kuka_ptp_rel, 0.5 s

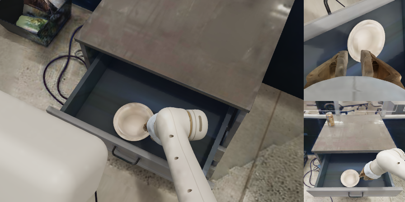R joints -49 30 81 93 -14 62 -128, 420 -76 -96, 14 40 -90, 35 84 43, 22. Camera 43 -254 917, 42 19 -89, 42 -91 0

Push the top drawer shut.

PTP_REL {A1 -8.31, A2 -9.45, A3 2.94, A4 6.55, A5 3.77, A6 1.82, A7 1.93}
GRIP(6.3)
